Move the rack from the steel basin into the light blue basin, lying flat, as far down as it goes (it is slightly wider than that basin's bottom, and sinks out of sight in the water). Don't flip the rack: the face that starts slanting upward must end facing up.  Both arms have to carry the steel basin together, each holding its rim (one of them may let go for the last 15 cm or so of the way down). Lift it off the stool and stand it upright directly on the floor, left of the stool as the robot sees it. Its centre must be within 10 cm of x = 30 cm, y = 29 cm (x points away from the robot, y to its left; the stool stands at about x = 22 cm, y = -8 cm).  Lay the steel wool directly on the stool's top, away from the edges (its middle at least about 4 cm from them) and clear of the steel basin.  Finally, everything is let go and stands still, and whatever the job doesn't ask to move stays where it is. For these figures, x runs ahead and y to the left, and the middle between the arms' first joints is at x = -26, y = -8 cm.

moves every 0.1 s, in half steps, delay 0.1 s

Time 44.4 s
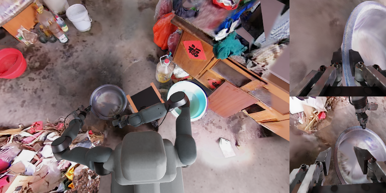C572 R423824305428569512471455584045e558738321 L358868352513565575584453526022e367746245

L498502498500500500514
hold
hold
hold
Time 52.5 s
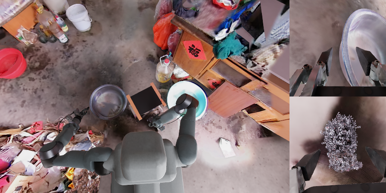C572 R516889309490598514420500440075e570739319 L354855340513565575584453526045e360731236

R500500502500500500460
R500500502500500500460
R500500500500500500460
R500500500500500500467
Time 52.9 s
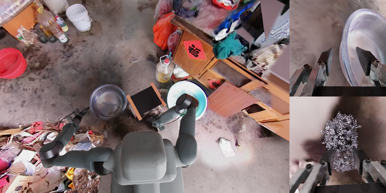C572 R516889310490599514420501440034e570739319 L354855340513565575584453526045e360731236

R500500500500500500467
R500500500500500500467
R513496475
R529490450
R538488428
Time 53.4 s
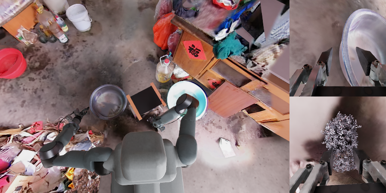C572 R517888308490598515420501440034e571739319 L354855340513565575584453526045e360731236

R523492447e529506490
R516462461e534484494
R516430467
R510400473
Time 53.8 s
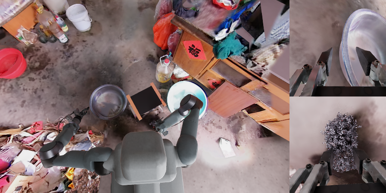C572 R523883298491599515420501440034e578737317 L354855340513565575584453526045e360731236

R505388478
R499428490
R496474492
R500498494
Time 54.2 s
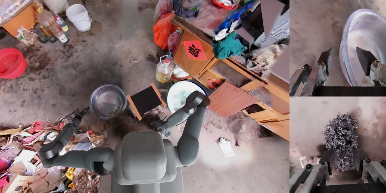C572 R524867296490598515420501440034e583726318 L354855340513565575584453526045e360731236

hold
hold
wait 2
R514456509500502500490
R525412519
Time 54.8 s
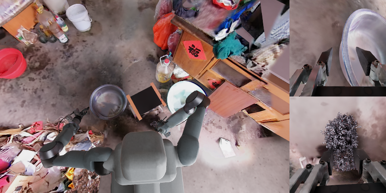C572 R525866295490599514420501440034e585723318 L354855340513565575584453526045e360731236

R524388527500504502490
R523388521500504502490
R523388519500504502490
R523388519500504502490e574410440
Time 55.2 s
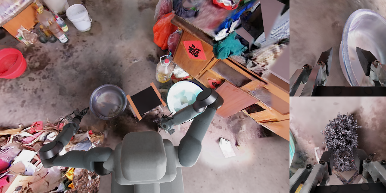C572 R531845300491599514418501443034e596705313 L354855340513565575584453526045e360731236

R521390523502504502490e576416428
R521390525502504502490
R520388527502504502490
R522388527502504502490
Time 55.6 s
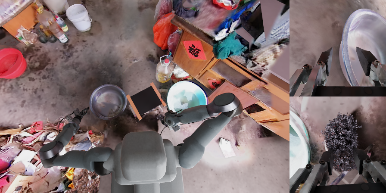C572 R537823304492599514416500445034e610687299 L354855340513565575584453526045e360731236

R516396529504504502490
R510402533504504502490e541464416
R494418540502504500490e510466459
R477432551504504500490
